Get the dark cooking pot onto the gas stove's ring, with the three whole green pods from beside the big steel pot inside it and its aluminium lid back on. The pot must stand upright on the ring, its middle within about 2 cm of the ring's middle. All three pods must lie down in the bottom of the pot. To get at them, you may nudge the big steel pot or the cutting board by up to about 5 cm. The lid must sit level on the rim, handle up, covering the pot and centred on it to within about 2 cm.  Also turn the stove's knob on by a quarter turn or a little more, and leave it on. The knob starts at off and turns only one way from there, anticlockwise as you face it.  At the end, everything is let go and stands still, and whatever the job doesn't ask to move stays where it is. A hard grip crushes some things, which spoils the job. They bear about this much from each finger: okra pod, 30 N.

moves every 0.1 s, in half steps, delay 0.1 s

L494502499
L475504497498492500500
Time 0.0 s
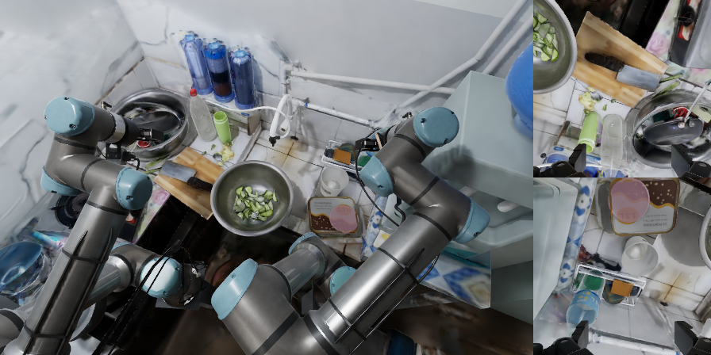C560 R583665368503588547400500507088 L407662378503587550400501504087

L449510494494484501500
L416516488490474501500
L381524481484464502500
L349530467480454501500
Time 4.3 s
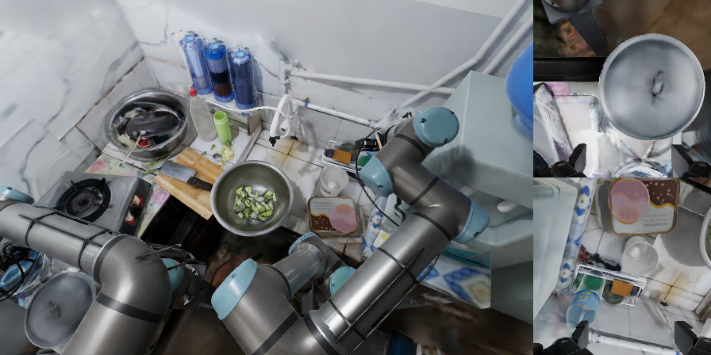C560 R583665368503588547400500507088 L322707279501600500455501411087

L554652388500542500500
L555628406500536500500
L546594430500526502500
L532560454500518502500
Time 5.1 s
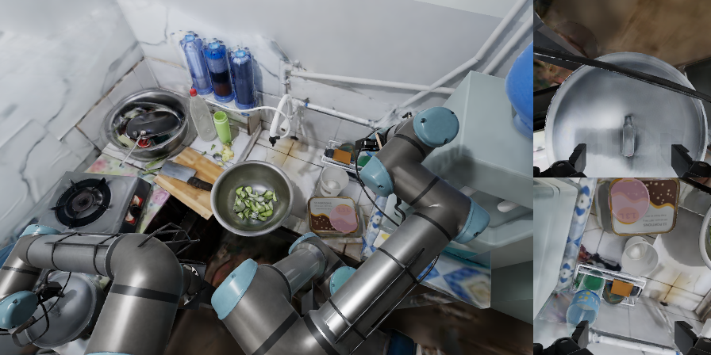C560 R583665368503588547400500507088 L330729263501600500437501423087

hold
hold
hold
hold
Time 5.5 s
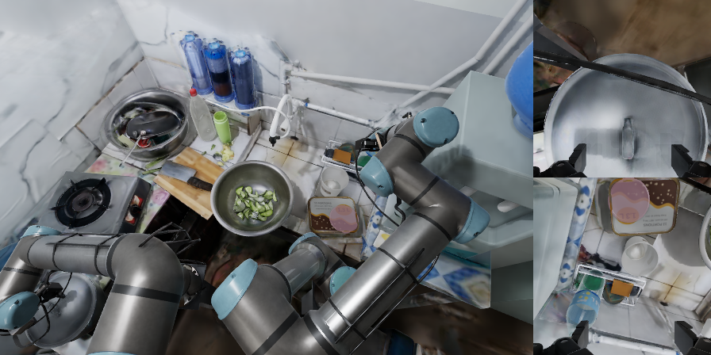C560 R583665368503588547400500507088 L330729262500600500437500423087

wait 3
L500508502
L500518502
L500518502500500500460
L498516502500500498460
L498512502500500498460
L500508500
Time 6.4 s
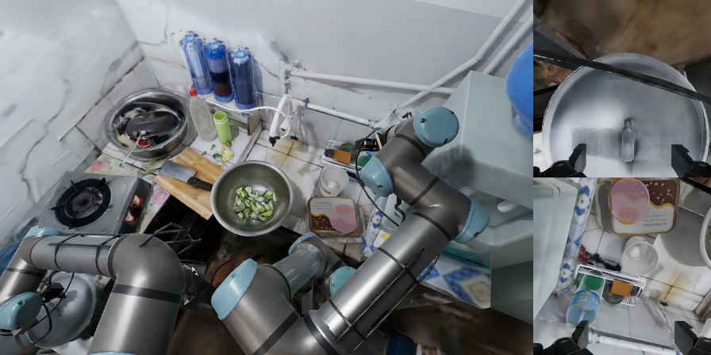C560 R583665368503588547400500507088 L330730262500600500437500422078

L500506500500500498460
L500506500500502498460
L500504500500502500460
L500504500500500500460
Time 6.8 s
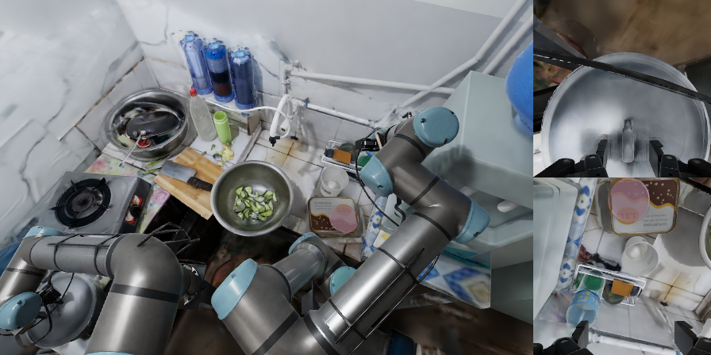C560 R583665368503588547400500507088 L330731262500600500437500423042

L500502500500500500460
L500500500500500500470
L500500500500500500483
L500500500500500500487
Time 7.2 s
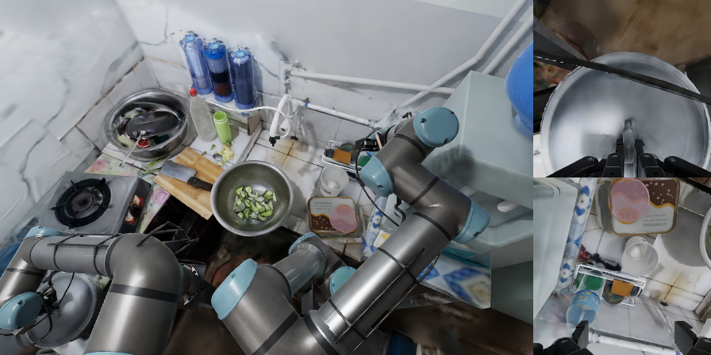C560 R583665368503588547400500507088 L330731262500600500436500423013

L500500500500500500487
L500500500500500500487
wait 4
L500460500
L500420500
L500380500
L500350500
L500336500
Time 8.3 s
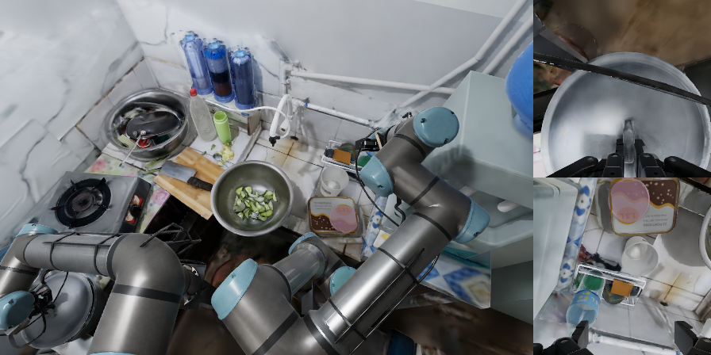C560 R583665368503588547400500507088 L330722262501600500436501423013

L502330500
L502368500
L502406500
L502444500
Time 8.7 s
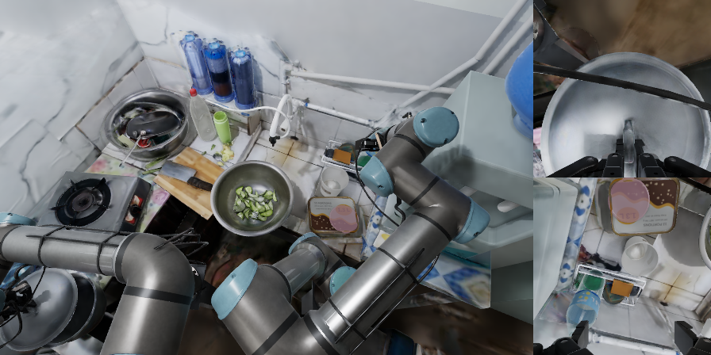C560 R583665368503588547400500507088 L330705263501600500436501423013

L502468500
L502482500
L502488500
L502492500
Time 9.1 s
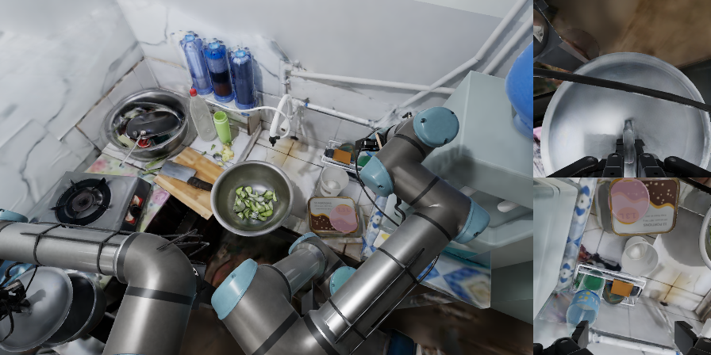C560 R583665368503588547400500507088 L330701262501600500436501423013

L502494500
hold
hold
hold
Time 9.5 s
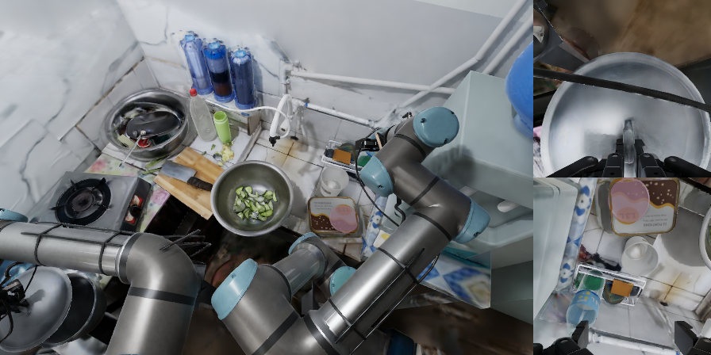C560 R583665368503588547400500507088 L330701262500600500436500423013

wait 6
L497502506
L491504525500502498490
L480504553500506498490
L471506590501510496490
L462508630501516496490
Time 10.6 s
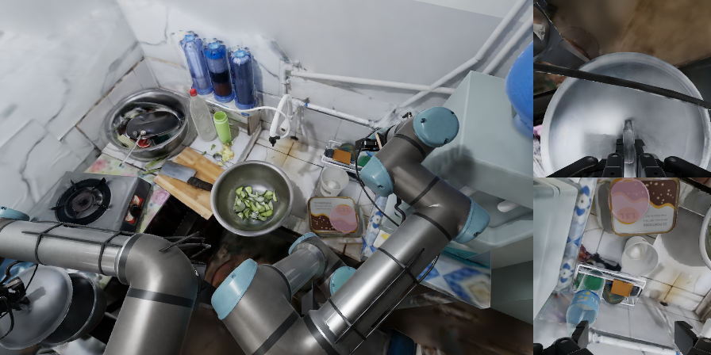C560 R583665368503588547400500507088 L329701266501600500435501424013

L461508670501520494490
L466510708501524494490
L478512743501526492490
L498516774501530490490
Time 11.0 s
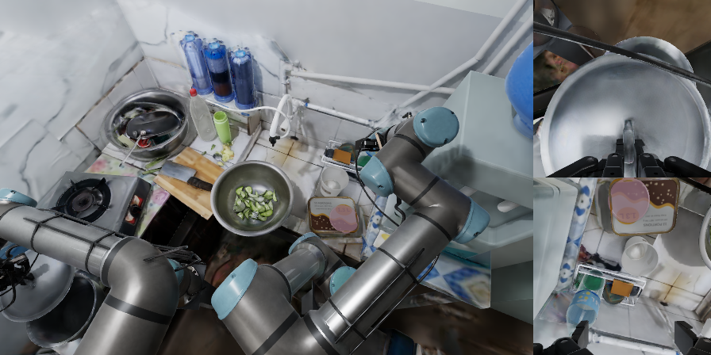C560 R583665368503588547400500507088 L324702287503600501429503429013

L507512719501524492490
L530516736499526492490
L558518751497526490490
L552514703497522492490
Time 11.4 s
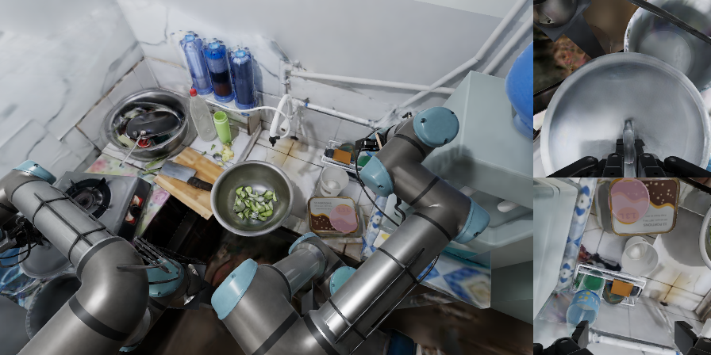C560 R583665368503588547400500507088 L326704316507600500422505438013

L581516728495524493490
L613520742495528493490
L597516695495522495490
L631520711495524493490
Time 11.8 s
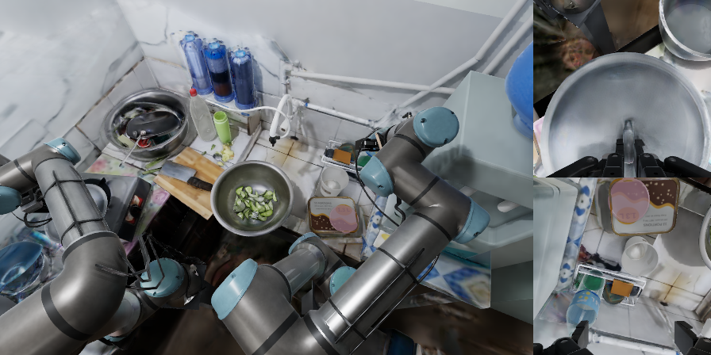C560 R583665368503588547400500507088 L336706344510599498416507446013

L664522715493526493490
L638518670493522495490
L669520676491524495490
L695522671491526495490
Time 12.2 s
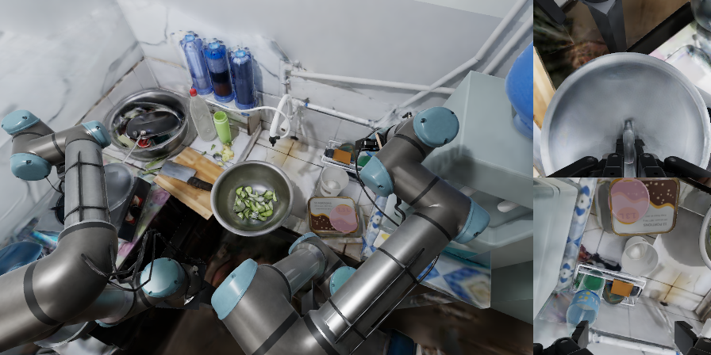C560 R583665368503588547400500507088 L353708367512599494411508454013

L660518633494520497490
L684520630492522497490
L698522618492522499490
L713524610490522499490
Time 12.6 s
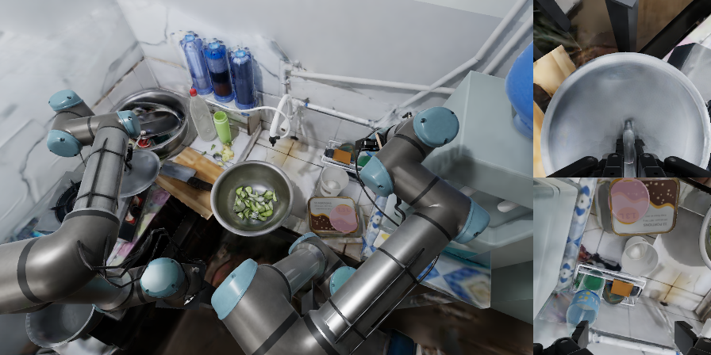C560 R583665368503588547400500507088 L374711384513599490408508462013

L716524596490522499490
L701522577492520499490
L670518557492518499490
L628514538494512501490
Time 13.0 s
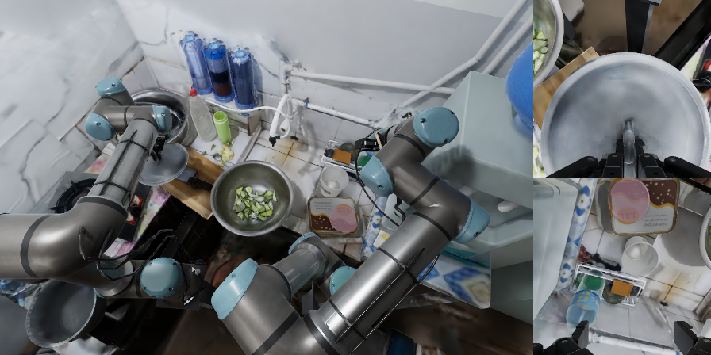C560 R583665368503588547400500507088 L399713395512598485405507471013

L581510522496508501490
L548506512
L525504507
L513502504
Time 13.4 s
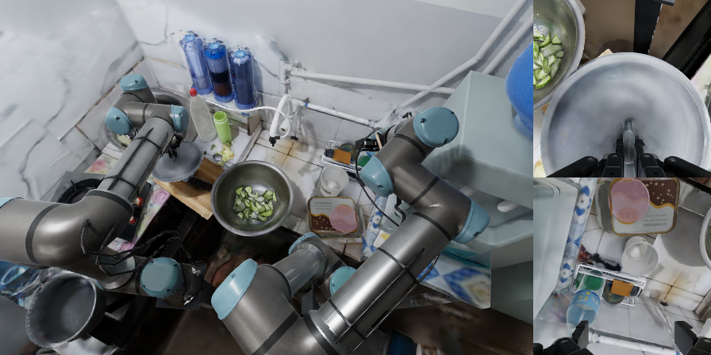C560 R583665368503588547400500507088 L408714398511598483404506474013

L506500503
hold
hold
hold
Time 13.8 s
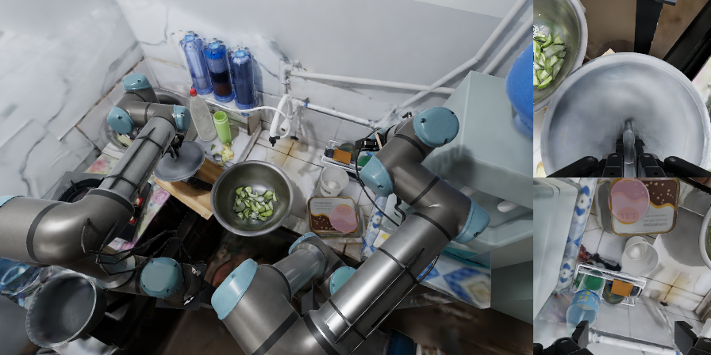C560 R583665368503588547400500507088 L409714398511598483404506474013

hold
L495520507
L487572522
L476638537
L465696543
L461720539
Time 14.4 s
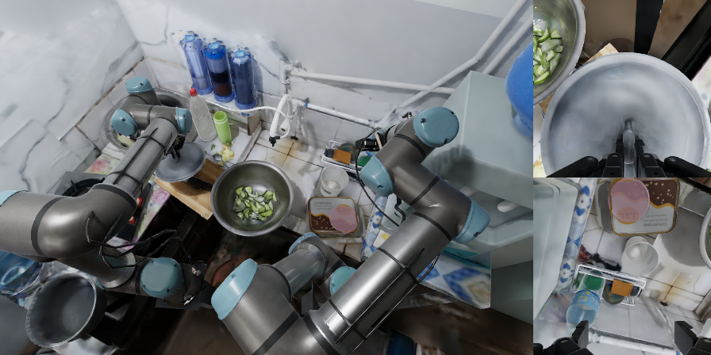C560 R583665368503588547400500507088 L408725402511598483404506474013

L463696527
L471640514
L481588506
L488546502
